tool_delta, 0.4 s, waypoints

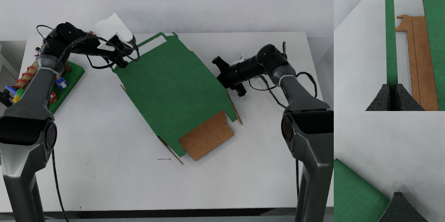R 139 835 481, -58 80 15, 63 56 -53, 0. L -126 722 528, 56 74 38, 57 -1 -82, 9. Camera 850, -1 91 42, 100 1 0

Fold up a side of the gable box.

R500499498499498500500 L516499506501500500491
